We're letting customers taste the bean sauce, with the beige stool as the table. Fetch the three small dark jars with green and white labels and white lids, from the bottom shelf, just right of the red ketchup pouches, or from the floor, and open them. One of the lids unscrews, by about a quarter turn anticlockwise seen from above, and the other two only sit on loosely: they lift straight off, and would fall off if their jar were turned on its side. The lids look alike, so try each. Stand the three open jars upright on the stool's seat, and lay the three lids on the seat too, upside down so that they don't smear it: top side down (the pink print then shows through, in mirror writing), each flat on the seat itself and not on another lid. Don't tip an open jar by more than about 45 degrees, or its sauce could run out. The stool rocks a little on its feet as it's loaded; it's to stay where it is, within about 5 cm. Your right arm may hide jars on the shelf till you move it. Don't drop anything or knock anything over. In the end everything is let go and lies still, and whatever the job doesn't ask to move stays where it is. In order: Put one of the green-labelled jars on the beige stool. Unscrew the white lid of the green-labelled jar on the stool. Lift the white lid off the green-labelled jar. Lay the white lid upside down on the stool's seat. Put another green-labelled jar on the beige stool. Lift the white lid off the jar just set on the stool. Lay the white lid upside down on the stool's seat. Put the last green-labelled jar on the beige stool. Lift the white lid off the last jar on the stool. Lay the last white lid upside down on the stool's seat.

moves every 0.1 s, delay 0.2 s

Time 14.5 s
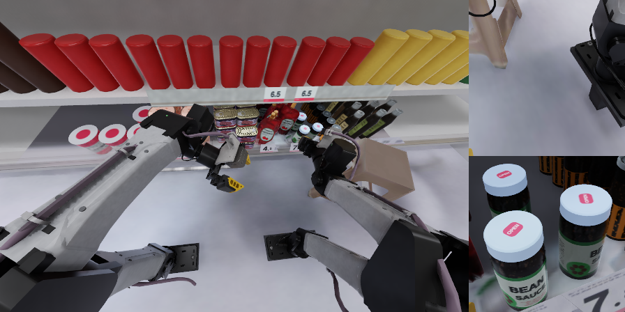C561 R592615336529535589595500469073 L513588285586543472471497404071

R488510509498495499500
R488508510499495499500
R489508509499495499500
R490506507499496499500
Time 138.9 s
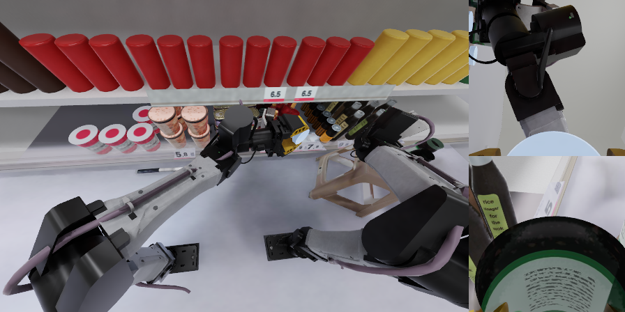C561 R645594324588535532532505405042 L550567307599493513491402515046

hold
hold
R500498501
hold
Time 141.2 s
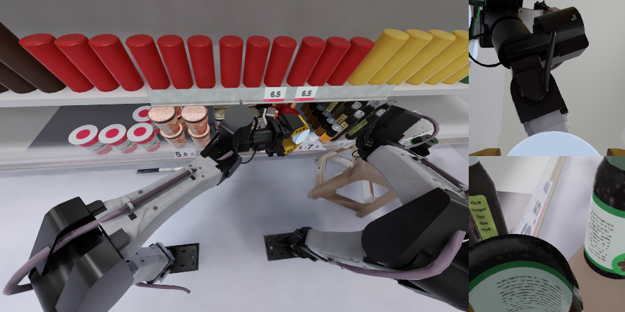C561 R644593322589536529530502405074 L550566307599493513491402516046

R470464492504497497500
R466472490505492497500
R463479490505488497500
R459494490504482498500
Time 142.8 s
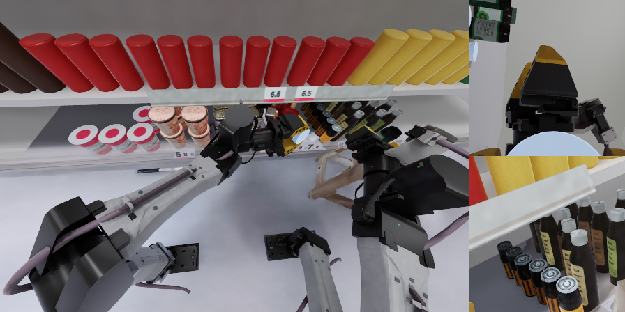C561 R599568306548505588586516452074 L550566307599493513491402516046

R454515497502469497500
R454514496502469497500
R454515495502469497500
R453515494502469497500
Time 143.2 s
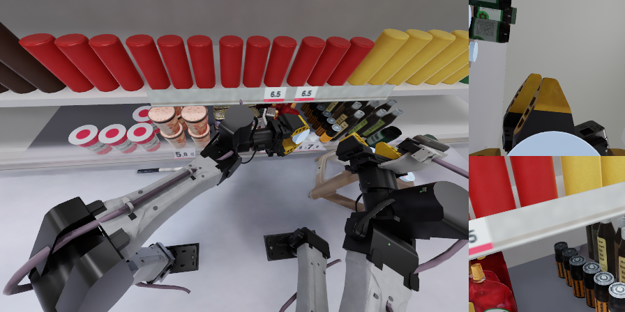C561 R588567303524496597596513477074 L550566307599493513491402516046

R454516493502469498500
R454516493502470499500
R456517492501470501500
R469518495498478503500
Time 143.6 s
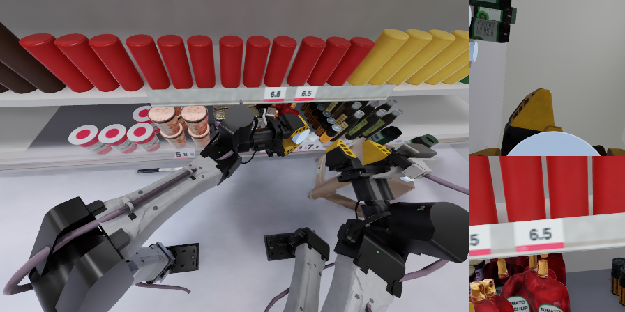C561 R575565300495486599600504505074 L550566307599493513491402516046

R474518495496480504500
R477517496497482504500
R477515495498483503500
R485517498496487505500
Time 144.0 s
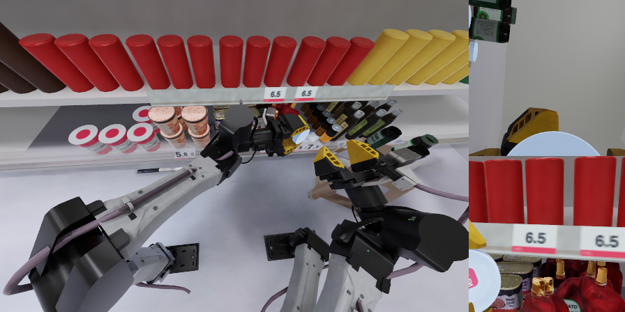C561 R564565297472482594596498528074 L550566307599493513491402516046

R487517499495489505500
R489516500495490505500
R489515500496490505500
R489515501496491505500
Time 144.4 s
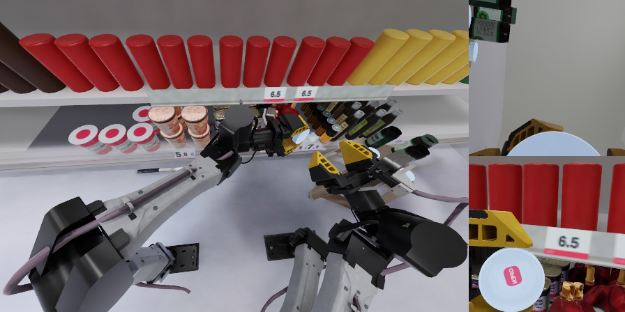C561 R559565294461481590592495539074 L550566307599493513491402516046

R491517502495491506500
R492516502495492505500
R493515502495492505500
R495516504494493506500
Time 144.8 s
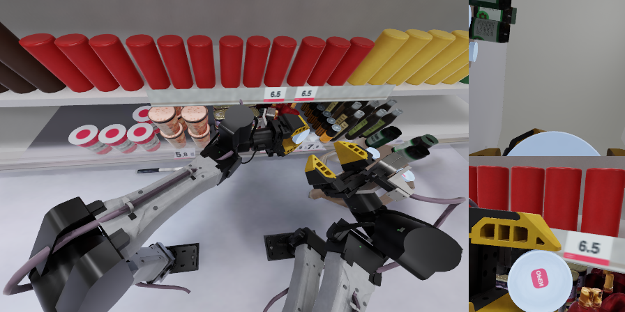C561 R555564293454479586589492546074 L550566307599493513491402516046

R499517506493495506500
R502517507493497507500
R503517508493498506500
R503516508494498506500
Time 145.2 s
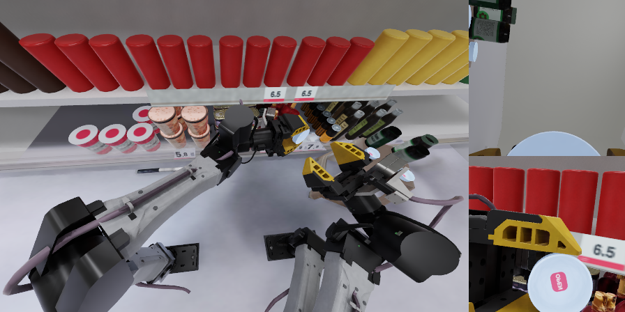C561 R553564292450479584586491550074 L550566307599493513491402516046

R503516508494498506500
R503513506495499505500
R502506503497499503500
R500502501
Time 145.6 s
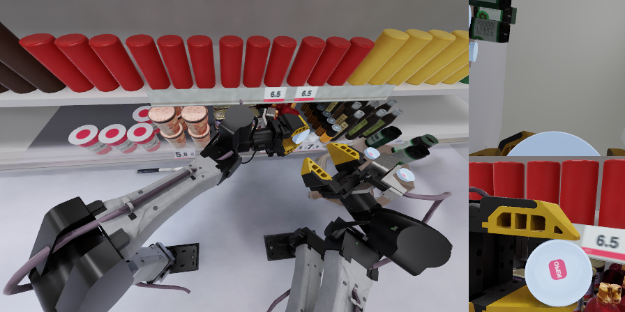C561 R553567293449481584586496551074 L550566307599493513491402516046

hold
hold
hold
hold
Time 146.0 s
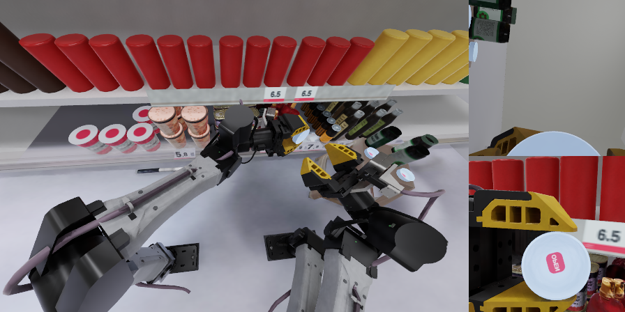C561 R553568293449481584585498552074 L550566307599493513491402516046

hold
R498500504
R496500507
R495497511
R496492512504504497500
R496488513506505496500
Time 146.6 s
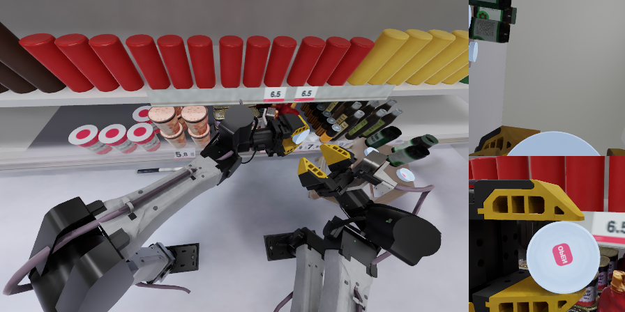C561 R551570295446483583583504555074 L550566307599493513491402516046

R497483513508506495500
R498481513508506495500
R499482514507506495500
R501483509507506496500
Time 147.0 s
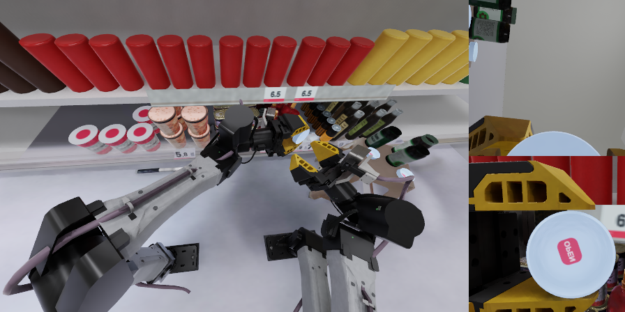C561 R548572299445484582583505556074 L550566307599493513491402516046

R501483508506506496500
R500483507506505496500
R499483508506504496500
R499483508506504497500
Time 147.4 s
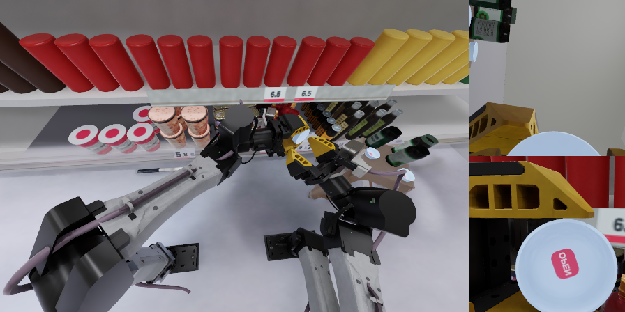C561 R546572302447484583584504554074 L550566307599493513491402516046

R499482507506503497500
R499482507506503497500
R500483506506503497500
R501484504506503497500
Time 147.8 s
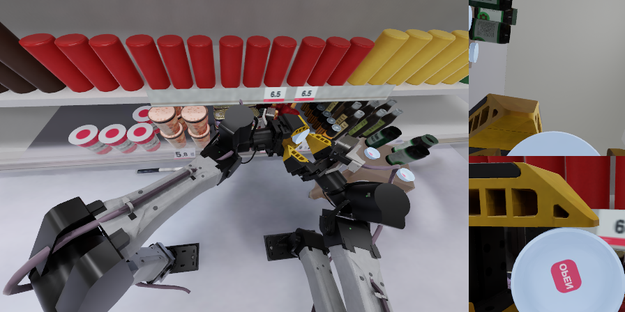C561 R545572304447484583584504554074 L550567307599494514491402515046

R502485502506503497500
R502486501505503497500 L500499498
R502486501505503497500 L500499498
R502486501505502497500 L500499498
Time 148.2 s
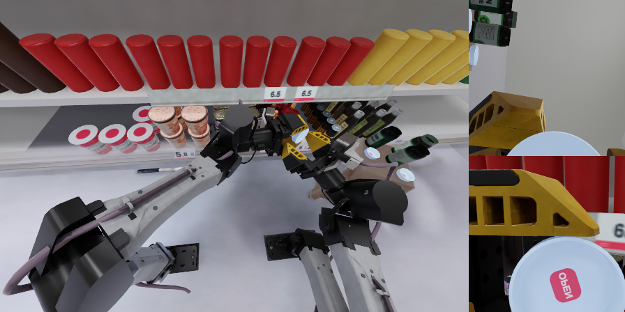C561 R544571306448483584585503553074 L550567308599494514491402515046

R501487500504502497500
R501491499503501498500
R500494499
R500498499
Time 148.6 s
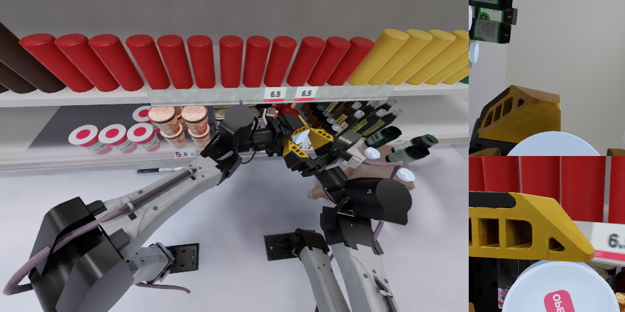C561 R545569306449482584586500552074 L550567307599494513492402515046

R500498499
R500498499
R499498499
R500499499
hold
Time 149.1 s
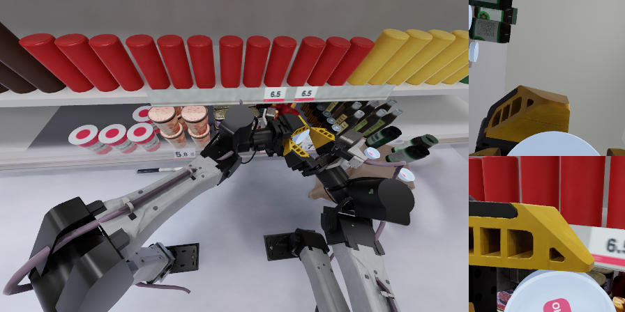C561 R545568306449482584586498551074 L550567307599494513492402516046

hold
R500500499500500500460
R500500499500500500460
R500500499500500500482
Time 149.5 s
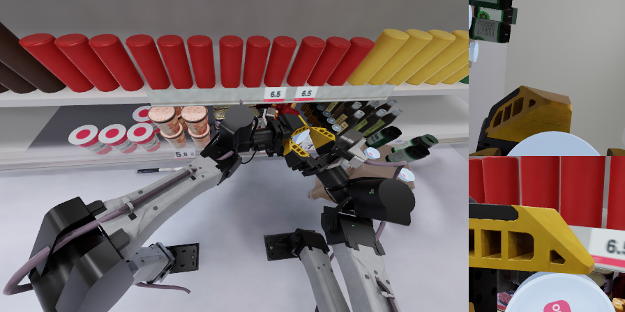C561 R545568306449481584586498551063 L550567307599494513491402516046

R498500498500499500489
R498501498500498500489
R498500499500499500489
L500500500500500500525
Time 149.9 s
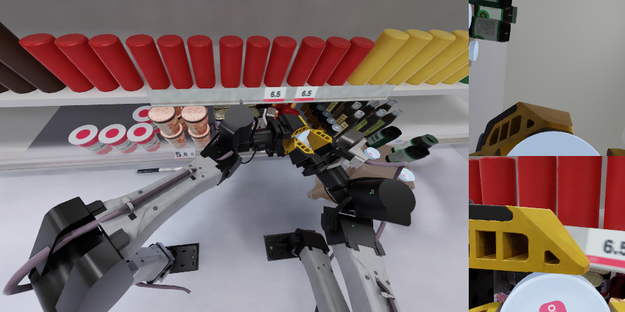C561 R545568306450481585586499550046 L550567307599494513492402516046

L500500500500500500525
L500500500500500500516
hold
hold
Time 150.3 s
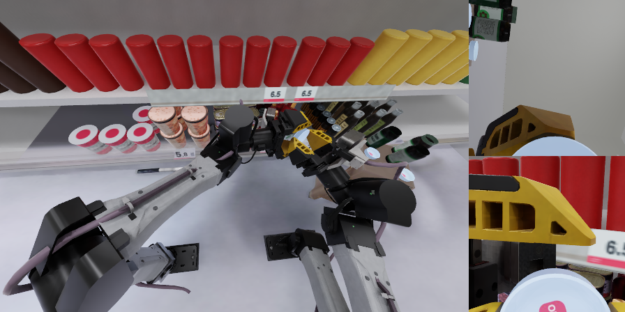C561 R545567306449481584586498551046 L550567307599493513492402516069

hold
R506503492
R511505483
R522511480495501500490
R528521484488502501490
R531527497480504502490 L495500500
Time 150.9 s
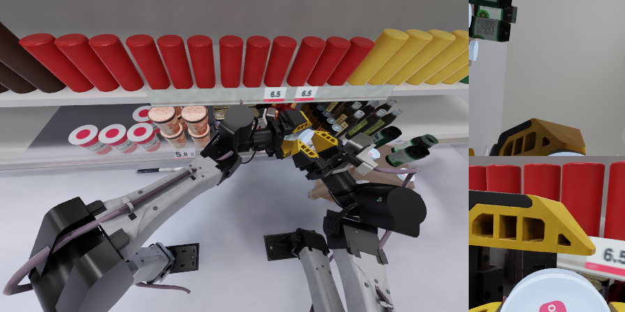C561 R547565302450479584587495550046 L550567307599493513492402516069

R529523506478504502490 L491501499
R530510512481506498490 L487501498
R534505517484508494490 L485503497
R537507517484510492490 L483507498
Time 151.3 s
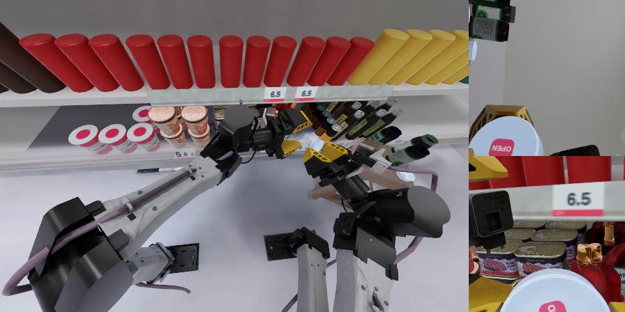C561 R558574302458499591590513542046 L550566306599493513491402515069

R540507517484511491490 L483511498
R543507513484512489490 L483512497
R546508510483513489490 L483511497
R547509506483513489490 L484511497
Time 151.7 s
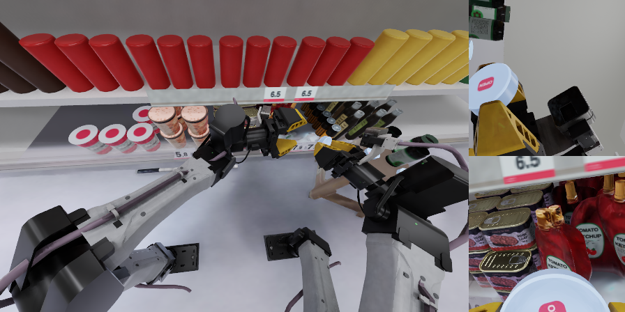C561 R568577306465522591593523530046 L545564306599492513490401514069

R548510504482513489490 L484511497
R548511502481513490490 L484512497
R548511501480513491490 L483511496
R549512499479513492490 L483511496
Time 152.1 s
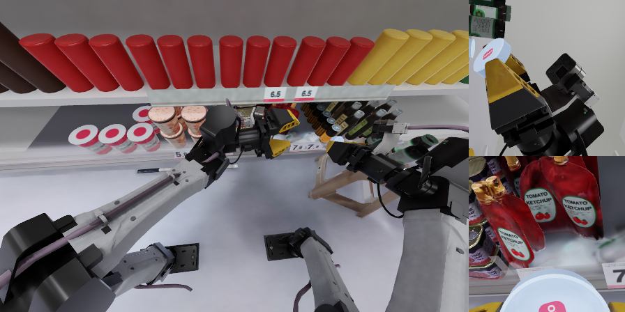C561 R580580308477545587596524513046 L541565306599492513490401514069

R549514497478513492490 L484511496
R549512492478513492490 L484511497
R550513488478513493490 L484512497497501502500
R551513483477513493490 L488511497498501502500
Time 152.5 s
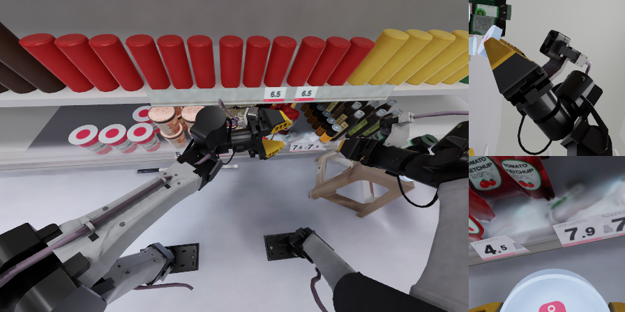C561 R593584308488566574597522496046 L537565305599491513490401513069

R550514479477513494490 L493511497
R549514477477513494490 L496511498
R549514476477513494490 L496512499497501501500
R550514479479511495490 L496512499
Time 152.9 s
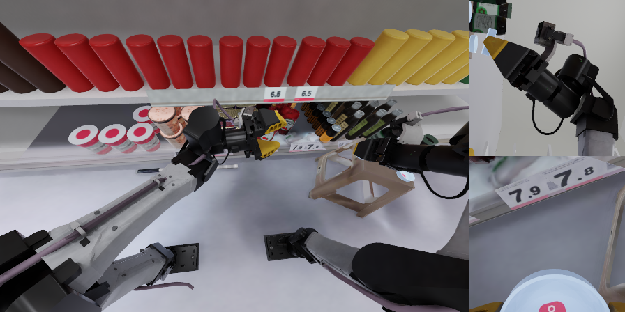C561 R606587303499583556596516479046 L534564304599491513490401513069

R551515482480510496490 L496513500497500502500
R550515490486507497490 L497510500497500502500
R546515497491505497490 L498505500
R533512498495503498490 L499502499
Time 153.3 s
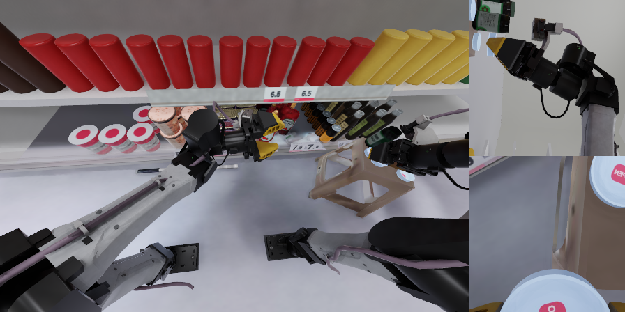C561 R620590299506592538594507466046 L533566304599492512490402515069

R522516498497502499490
R517518498
R514521498
R510527495496501502490
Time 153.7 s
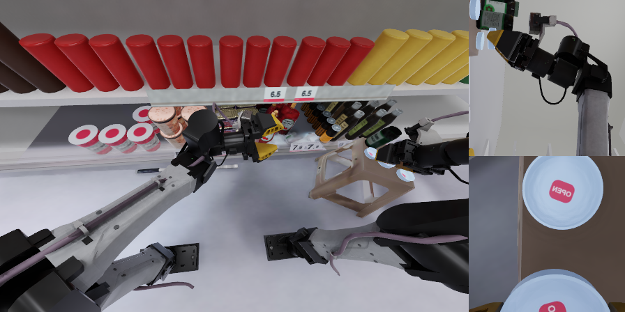C561 R629593300510594534593503463046 L533567304599493512491402516069

R507524494496501503490
R506523494496501503490
R506522495497501503490
R506523495497501503490
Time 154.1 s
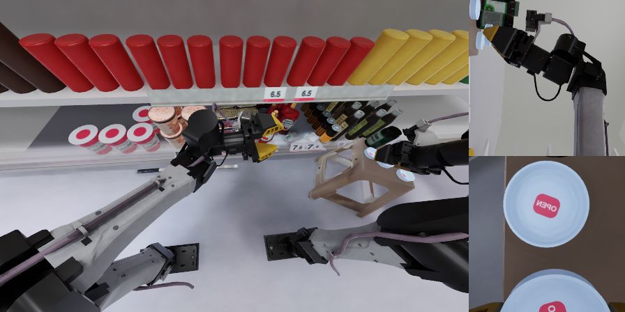C561 R631596300511593534593502464046 L533567304599493512491402516069

R506523494497501503490
R505524494497501503490
R505522494497501503490
R504519494497501503490
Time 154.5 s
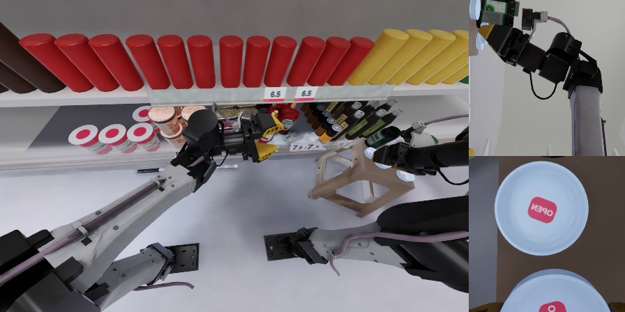C561 R632599301511593534593502464046 L533567304599493512491402516069

R504516494497501502490
R504516494497501503490
R503515493497501503490
R503515493497501503490
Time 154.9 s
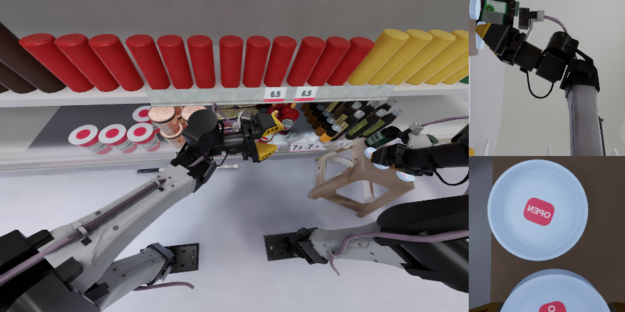C561 R632600301511593534593502464046 L533567304599493512491402516069

R503512495498501502490
R502507497
R501503498
hold
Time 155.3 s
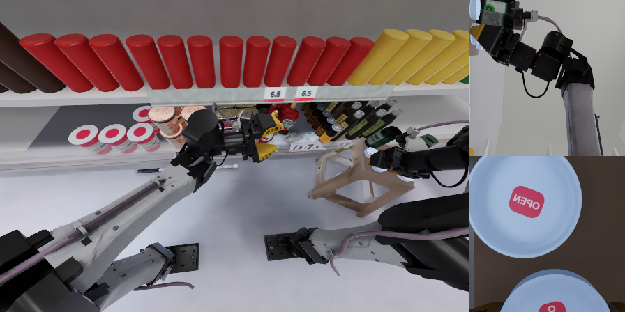C561 R633603300509594532593503463046 L533567304599493512491402516069

hold
hold
hold
R500499500500500500525
R500499500500500500525
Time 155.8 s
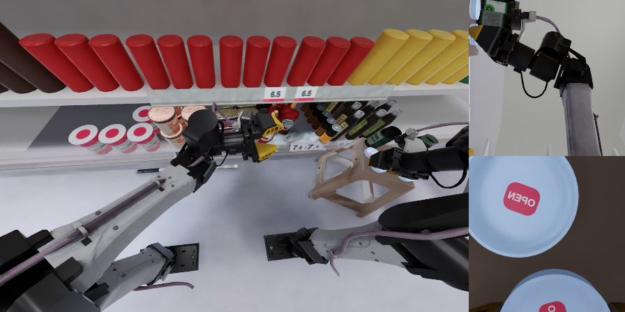C561 R633604299509594531593503463046 L533567304599493512491402516069

R500499500500500500515
hold
hold
hold
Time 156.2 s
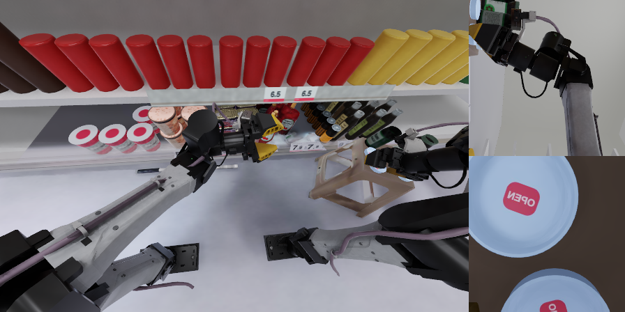C561 R633604299509595531593503463069 L533567304599493512491402516069

R500491500
R500484499
R499471496503499498500
R499462493506498495500
R495458489510496494500
R490451488513495492500
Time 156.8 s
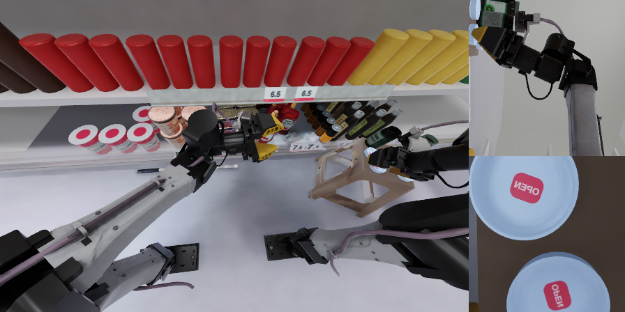C561 R632601298508595530593504463069 L533567304599493512491402516069

R490457493512495493500
R488458495512494493500
R488464495512494494500
R488466494511494495500
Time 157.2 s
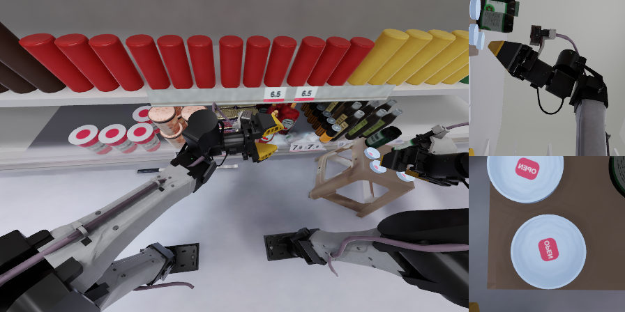C561 R632592293512592537593502465069 L533567304599493512491402516069

R489470497510495495500
R490472499509495495500
R491474499508496496500
R491474498508497496500
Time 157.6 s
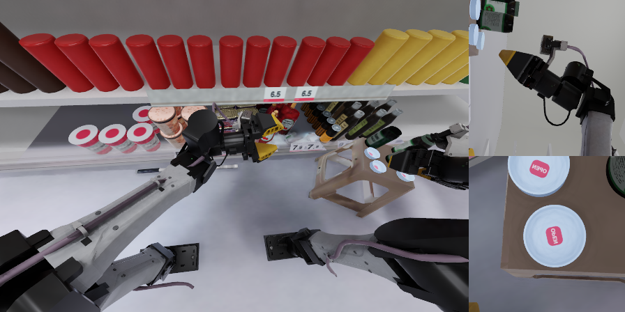C561 R630586290513589544595502468069 L533567304599493512491402516069

R491474499508497495500
R490474499508497495500
R490475499507497496500
R490476499507497496500
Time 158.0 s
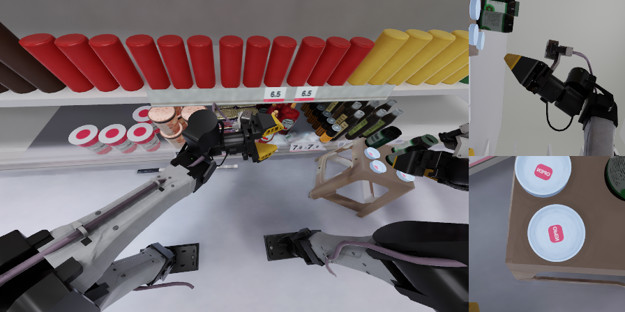C561 R629583289514587547595501469069 L533567304599493512491402516069

R492477500507497496500
R492479501506497496500
R493482502505497497500
R493483502505498497500
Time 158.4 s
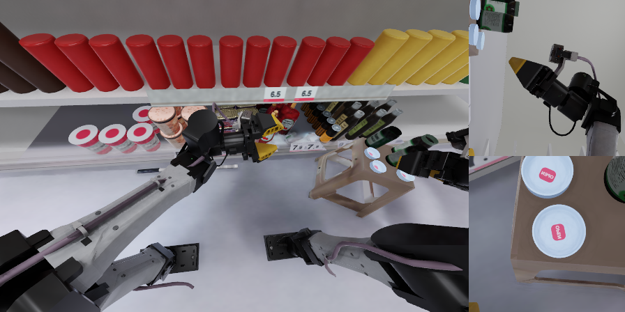C561 R629581288515586550596501470069 L533567304599493512491402516069

R493484502505498497500
R494485502504499497500
R494486501504499498500
R496491501
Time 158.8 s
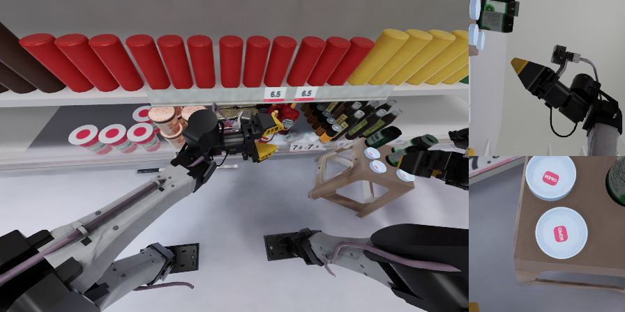C561 R628579288515585551596500472069 L533567304599493512491402516069

R498497501
hold
hold
hold
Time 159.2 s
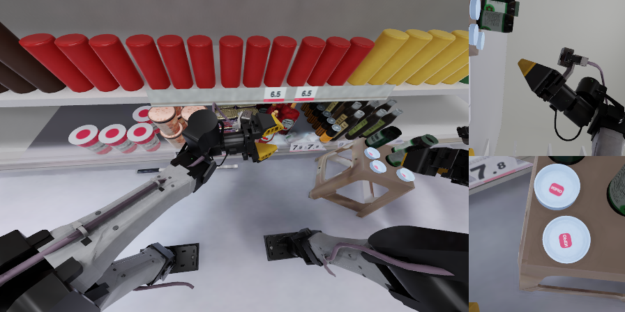C561 R627576288516583554596499472069 L533567304599493512491402516069

hold
hold
hold
hold
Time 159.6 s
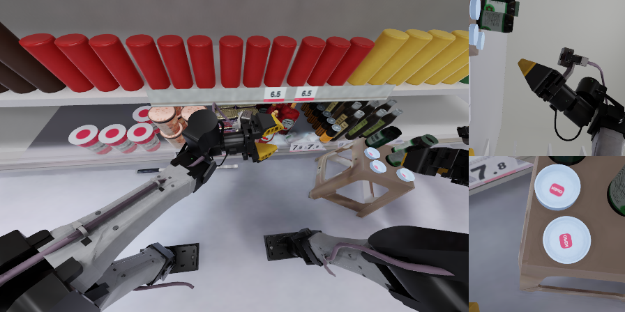C561 R627576288516582554596500472069 L533567304599493512491402516069

hold
hold
hold
hold
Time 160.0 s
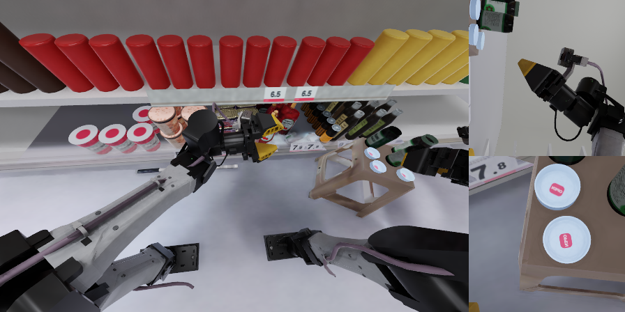C561 R627576288516583554596500472069 L533567304599493512491402516069

hold
hold
hold
hold
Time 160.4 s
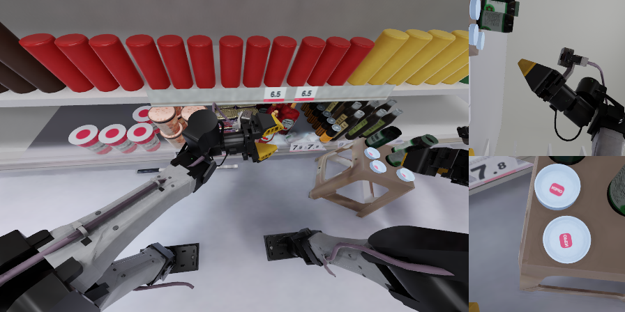C561 R627576288516583554596500472069 L533567304599493512491402516069

done
